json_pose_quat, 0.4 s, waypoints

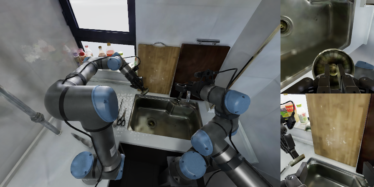R 372 -253 613, 82 31 -48, 30 -95 -10, 87. L 482 -34 441, -36 -65 -67, -10 -68 72, 15. Camera -113 -9 1079, 66 0 -76, 0 -100 1
{"right": {"position": [0.372, -0.253, 0.613], "rotation": [0.119, -0.853, -0.107, -0.496], "gripper": 0.087}, "left": {"position": [0.482, -0.034, 0.441], "rotation": [0.380, 0.904, -0.121, -0.151], "gripper": 0.015}}

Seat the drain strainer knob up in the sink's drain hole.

{"right": {"position": [0.364, -0.279, 0.617], "rotation": [0.067, -0.859, -0.118, -0.494], "gripper": 0.088}, "left": {"position": [0.472, -0.084, 0.331], "rotation": [0.190, 0.977, -0.068, -0.068], "gripper": 0.000}}
